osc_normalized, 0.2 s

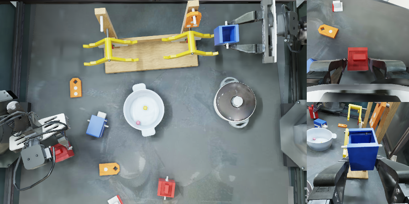R 245 -185 181, -3 97 -23, 97 8 21, 40. L -45 268 72, -52 -23 -82, -42 91 1, 40. Camera -2 -9 857, 12 1 -99, 1 -100 -1

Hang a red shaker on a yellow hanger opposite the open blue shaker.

[0.000, 0.000, 0.000, 0.000, 0.000, 0.000, 1.00, -0.001, -0.004, 0.085, -0.005, 0.003, 0.011, 1.00]
